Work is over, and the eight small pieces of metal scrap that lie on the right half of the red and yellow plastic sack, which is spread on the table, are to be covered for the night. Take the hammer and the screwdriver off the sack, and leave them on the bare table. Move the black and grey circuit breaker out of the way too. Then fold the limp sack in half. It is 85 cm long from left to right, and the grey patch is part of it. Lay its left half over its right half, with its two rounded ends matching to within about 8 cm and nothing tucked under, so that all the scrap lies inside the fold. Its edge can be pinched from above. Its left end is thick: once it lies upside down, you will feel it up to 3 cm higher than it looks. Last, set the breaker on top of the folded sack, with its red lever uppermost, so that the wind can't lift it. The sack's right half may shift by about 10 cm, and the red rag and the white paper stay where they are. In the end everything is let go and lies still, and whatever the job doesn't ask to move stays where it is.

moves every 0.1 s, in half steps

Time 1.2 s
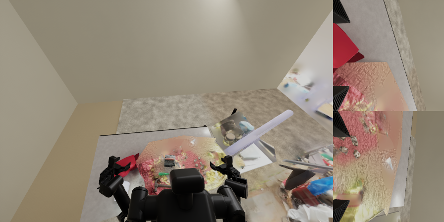C544 R599774377475560576596502530103e592760256 L410770378530557576592503462103e447766276

L508500507500504500500e500500504
L532500525502512498500e497500512
L566498549504522498500e492500525
L599498570504534498500e489498537
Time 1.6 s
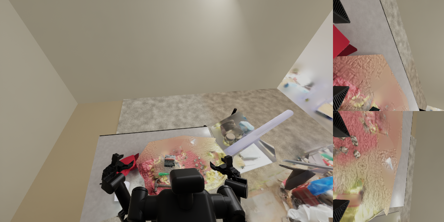C544 R599774377475560576596502530103e592760256 L419770385539556573587503452103e446766279

L628496578504544498500e484496551
L653494578504552500500e481494559
L671496569504558502500e481490563
L678502554504560504500e481488565
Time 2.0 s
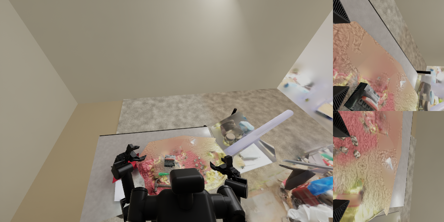C544 R599774377475560576596502530103e592760256 L452770399563554555563505423103e442764290

L680510534502562506500e483484565
L671522515499562510500e481480565
L657530496497558512500e481478563
L636540478495554516500e482476557
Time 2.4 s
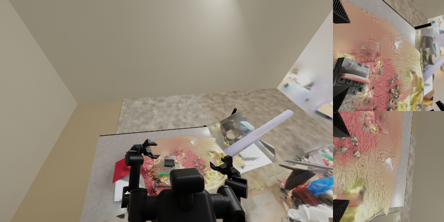C544 R599774377475560576596502530103e592760256 L486775400577560523524507403103e439761302

L611548466493550515500e484476551
L585552460493544515500e485478545
L561552461493536515500e487480537
L541546465495530514500e488482529
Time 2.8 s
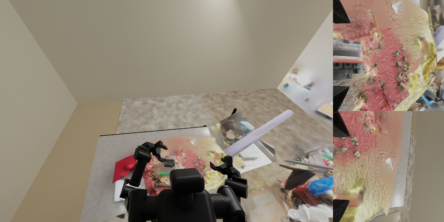C544 R599774377475560576596502530103e592760256 L503786391573568498494503400103e436757310

L524536474495522512500e490486521
L511522485495512508500e495490514
L502506494e498496506
hold
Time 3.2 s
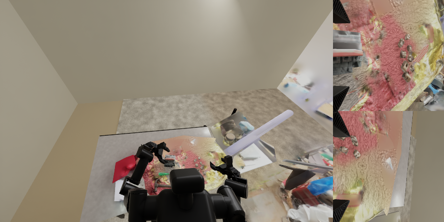C544 R599774377475560576596502530103e592760256 L506789388570571490486500401103e435755313

hold
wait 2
L502518504500496500500e502504494
L506552506500492500500e507510486
L508564503500492500500e509512485
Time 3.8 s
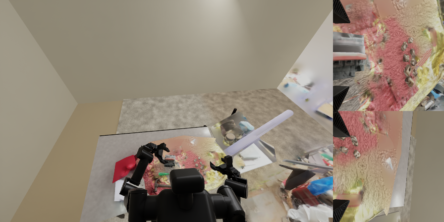C544 R599774377475560576596502530103e592760256 L506795390570571494490501401103e436756312

L506540494e505508488
L504512496
hold
hold
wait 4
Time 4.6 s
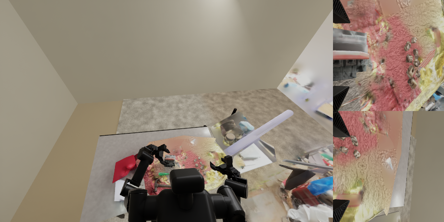C544 R599774377475560576596502530103e592760256 L506798390570571494491501400103e436756311

L500500498500500500460
L500500500500500500460
L500500500500500500460
L500498500500500500460
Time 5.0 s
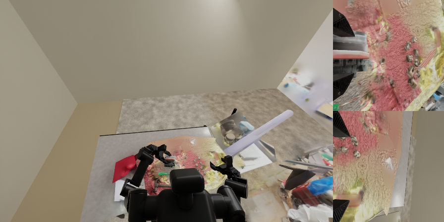C544 R599774377475560576596502530103e592760256 L506798389570571494491500400061e436756311

L500498500500500500460
L500498500500500500460
L498504496498500500460
L498506494498500500471
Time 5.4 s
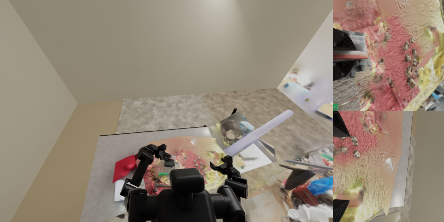C544 R599774377475560576596502530103e592760256 L507797390571571494490501400016e436756311

L498506498498498502484
L496504500500498502486
L496502500500500500485
L496504500500500500486
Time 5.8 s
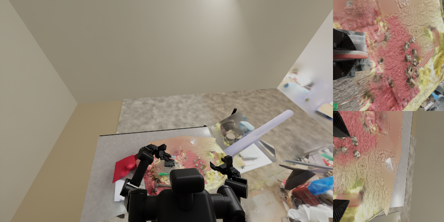C544 R599774377475560576596502530103e592760256 L507797389571571494491501400015e436756311

L496492502
L496480502
L496468502
L500460506
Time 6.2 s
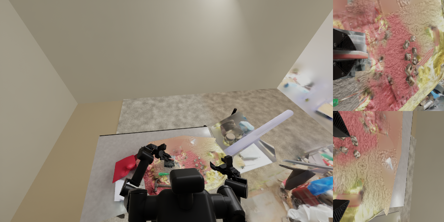C544 R599774377475560576596502530103e592760256 L506796388570571492491498400015e436756311

L501456510e477484512
L501458510e473480514
L497472510
L499482508
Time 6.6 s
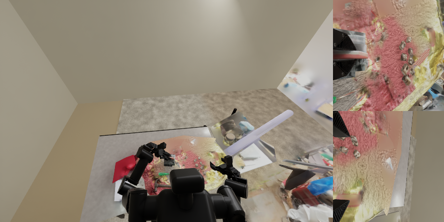C544 R599774377475560576596502530103e592760256 L506790389570571493491499400015e432754313

L502488506
L502488506
L502488506
L502488506
L502490506
L502494504
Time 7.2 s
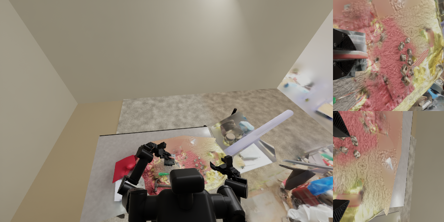C544 R599774377475560576596502530103e592760256 L506789389570571493491500400015e432754313

L500496502
hold
hold
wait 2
L493496517502492500490e500500502
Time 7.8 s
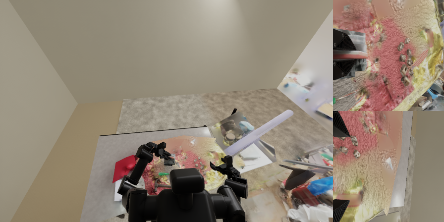C544 R599774377475560576596502530103e592760256 L506789389570571494491500400015e432754313

L467488564506474498490e502498504
L424476623510448497490e503498508
L373466667512424495490e505496510
L318460681513408493490e507496513
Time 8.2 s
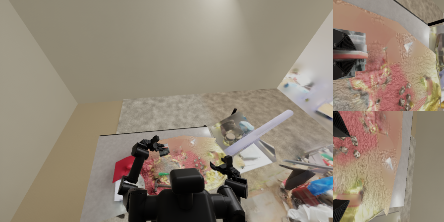C544 R599774377475560576596502530103e592760256 L486784417567568530534508406015e433753314

L265466669511398493490e507496513
L223480633505392492490e507496513
L203500580499392492490e507496511
L211522524495396492490e505498508
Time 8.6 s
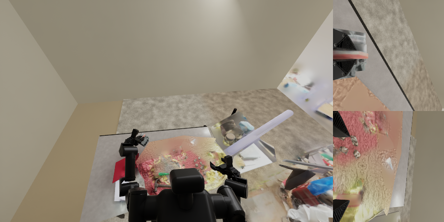C544 R599774377475560576596502530103e592760256 L428781441527565571591507459015e434752316

L243542476489408491490e506500504
L295552446487426491490e506500504
L354548443488444493490e506500502
L421532458492468495490e504500502
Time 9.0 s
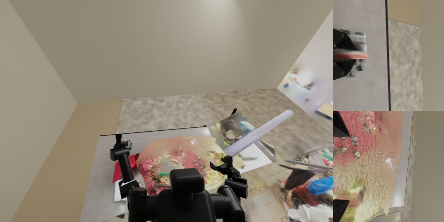C544 R599774377475560576596502530103e592760256 L389791431494570571600501507015e435752317

L473514484496488498490e502500502
L496504498
hold
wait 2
L500516500e500502498
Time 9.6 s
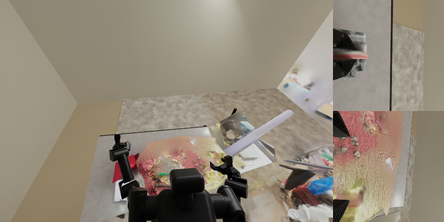C544 R599774377475560576596502530103e592760256 L387792430492571570599500510015e435753317

L500546500e505506492
L502558496e507508490
L501540492e504506494
L498512498
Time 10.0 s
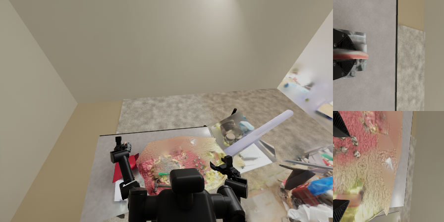C544 R599774377475560576596502530103e592760256 L387799430493571570599500510015e436753316

L498504500
L500504498
L500504498
L500504498
L500504498
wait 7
L500502498500500500535
L500502498500500500535
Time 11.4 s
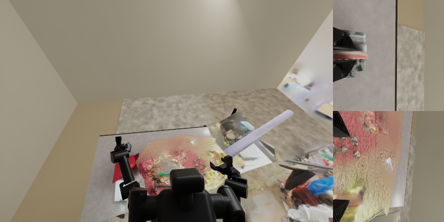C544 R599774377475560576596502530103e592760256 L387799430492571570599501510028e436754316

L500502498500500498529
L500500500500500498512
hold
hold
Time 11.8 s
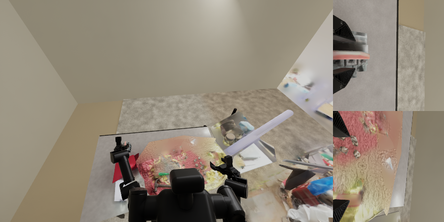C544 R599774377475560576596502530103e592760256 L387800430493571570599500510048e436754316

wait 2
L500486500
L500474500
L498464504
L498466504
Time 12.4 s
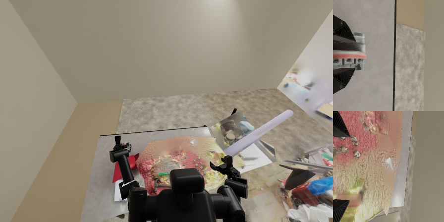C544 R599774377475560576596502530103e592760256 L387795430493571570599499510048e435753316

L498468502
L498468502
L498480502
L500490502
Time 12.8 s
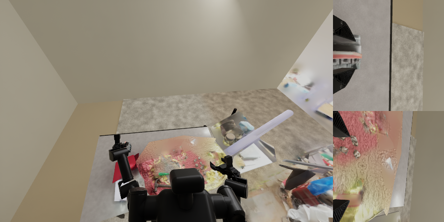C544 R599774377475560576596502530103e592760256 L387791430493571570599500510048e434752317

L500498500
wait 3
L502498500502504502500e496502494
L508492495504512506500e490508477
L521488482505524512500e481516454
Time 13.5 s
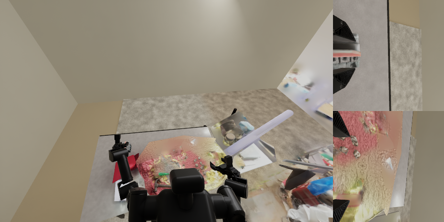C544 R599774377475560576596502530103e592760256 L389789430495569572600503504048e433753313

L544486471507536519500e475522430
L576492456504548520500e469522409
L615502435502562520500e464516395
L651514409498574520500e459508383
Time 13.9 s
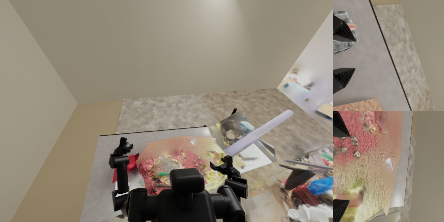C544 R599774377475560576596502530103e592760256 L409785421516566574592517466048e426756296

L688530376493582517500e457496378
L713538340487588513500e457482378
L723542304481592507500e459472385
L714538276480592500500e462462395
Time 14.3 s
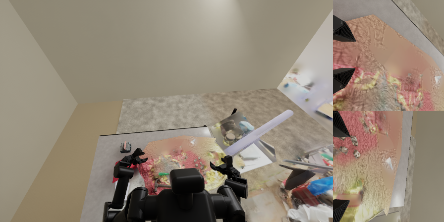C544 R599774377475560576596502530103e592760256 L453789388552572546551517416048e418753274

L693526262478586496500e465456407
L660512265479576492500e468454423
L624496291481564491500e474458440
L585490334483548493500e481466458
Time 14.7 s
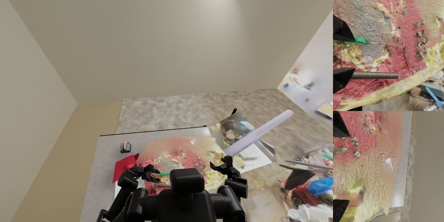C544 R599774377475560576596502530103e592760256 L484790345569572505503503400048e413745260

L548490399490528493500e488478477
L519496459496512498500e495490490
L503502488
hold
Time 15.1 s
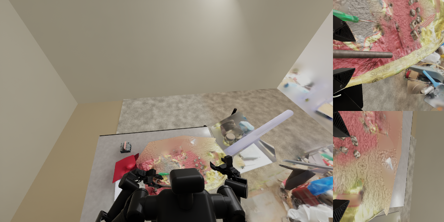C544 R599774377475560576596502530103e592760256 L488789336570571496495500400048e412743258

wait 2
L502524504e502502504
L505584510e503508514
L506634506e504512520
L502616494e503510518
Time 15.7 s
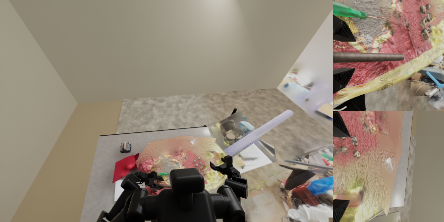C544 R599774377475560576596502530103e592760256 L489807337570571497494501400048e412744260

L501554492e501506510
L500512500
hold
hold
hold
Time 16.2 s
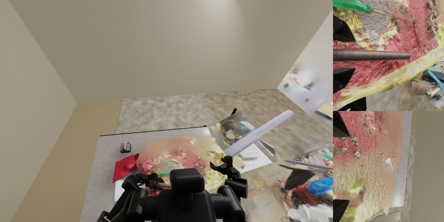C544 R599774377475560576596502530103e592760256 L489811336570571496494500400048e412745261

L500502502500500498460
L500502502500502500460
L500500500500500500461
L500498502500500500479
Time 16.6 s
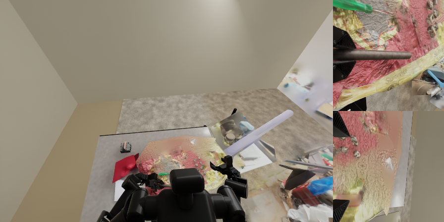C544 R599774377475560576596502530103e592760256 L489811336570571496494500400022e412745261

L498498500500500500478
L500500500500500500478
L500488500
L500474500
L502466500
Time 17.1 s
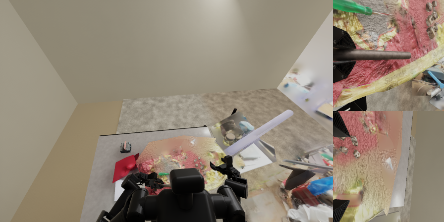C544 R599774377475560576596502530103e592760256 L489808337570571496495500400022e411744261

L504466498
L504468496
L504468498
L502466498
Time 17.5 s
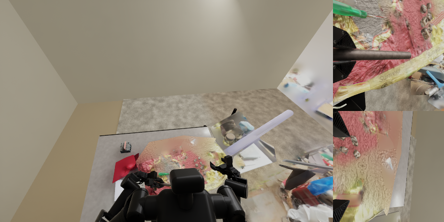C544 R599774377475560576596502530103e592760256 L489802337570571496495500400022e410743261

L502472498
L504474496
L504470496
L504466498
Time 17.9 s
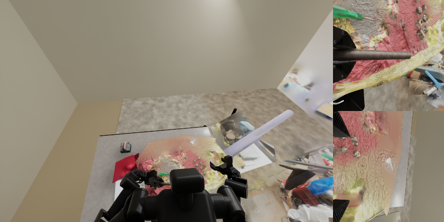C544 R599774377475560576596502530103e592760256 L489797337570571496495500400022e410742260

L502466498
L502468498
L502468498
L504468498
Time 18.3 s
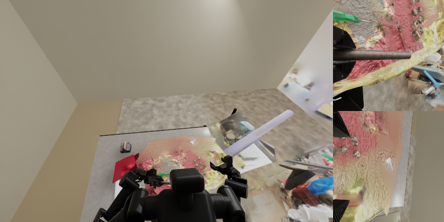C544 R599774377475560576596502530103e592760256 L489791337570571496495500400022e409741260

L504472498
L504484498
L502494498
L502496498
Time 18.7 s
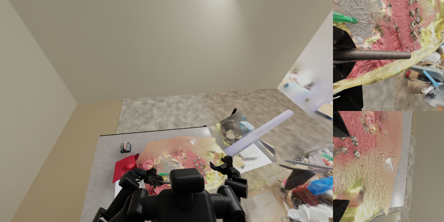C544 R599774377475560576596502530103e592760256 L489789337570571496495500400022e408741261

L502496498
L502496496
L504496496
L502498498
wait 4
L487504517502496502490e502502502
L447512562505482508490e503506508
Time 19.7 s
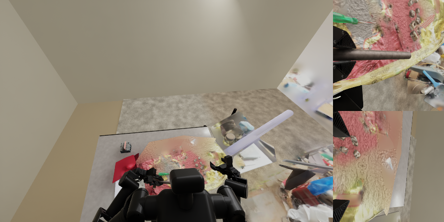C544 R599774377475560576596502530103e592760256 L487789339569572498497500400022e409741261

L388518626511460515490e505512516
L324514673516440521490e508516525
L263498693518424523490e510520533
L213476687519412517490e511524539
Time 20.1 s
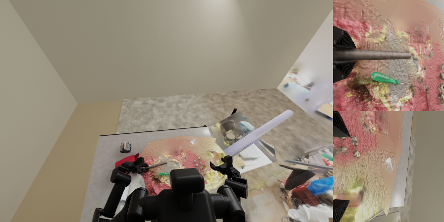C544 R599774377475560576596502530103e592760256 L447792372551579533539512409022e410744266

L317474610513444509490e508516527
L299464583514440505490e508514529
L224460571514416501490e513520537
L278466547512436503490e508512529
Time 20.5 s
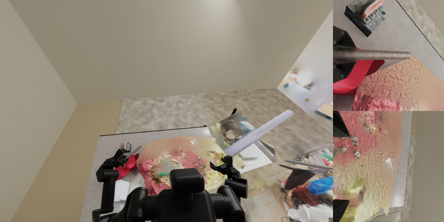C544 R599774377475560576596502530103e592760256 L399786389524577558577521440022e412748272

L307468511513440493490e510512529
L261486480511420485490e513516537
L223496445509406483490e513514543
L299514429510422475490e513512541
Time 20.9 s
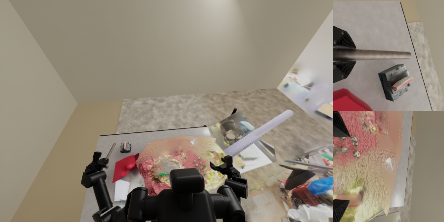C544 R599774377475560576596502530103e592760256 L354785382497573569599513490022e414750278

L357532427510438475490e513510535
L406534439508454479490e510508527
L451522464503472486490e505504518
L481506489502490494490e501500510
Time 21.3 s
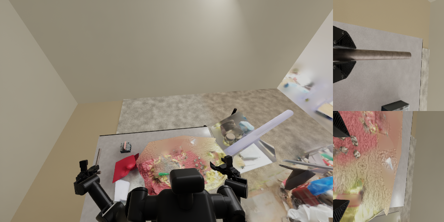C544 R599774377475560576596502530103e592760256 L337791371487571569598500518022e416752283

L492496499
L496496500
L496496502
L496496500
L496498500
L498498500
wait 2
L496526502e502502500
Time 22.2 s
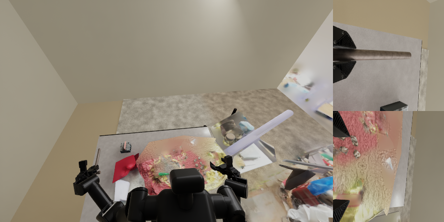C544 R599774377475560576596502530103e592760256 L336791372487570570598500518022e416752283

L496588502e508506503
L504642498e512508503
L515630493496498496490e512508503
L513564493e506504502
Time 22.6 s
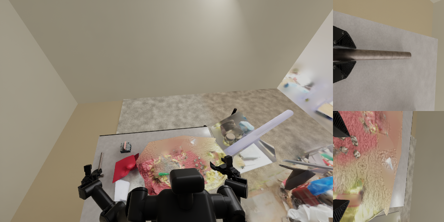C544 R599774377475560576596502530103e592760256 L336812371486571569598501519022e418753284

L504512500
hold
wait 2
L502502500500500498528
L502500500500500498528
